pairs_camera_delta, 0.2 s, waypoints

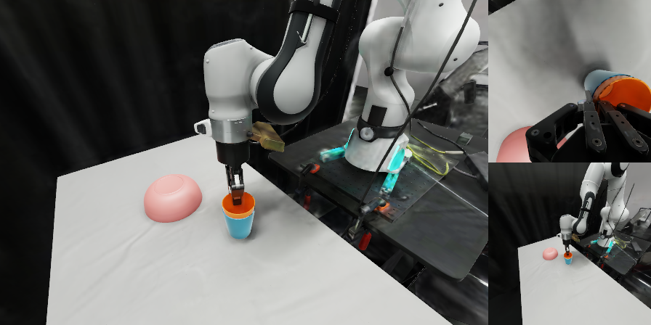R -18 94 540, 5 89 45, 15 44 -89, 6. Camera 459, -3 -82 -57

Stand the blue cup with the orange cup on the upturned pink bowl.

position x=-3 y=+0 z=-3 rotation rx=+0.1 ry=+0.1 rz=-0.3 grip=-5
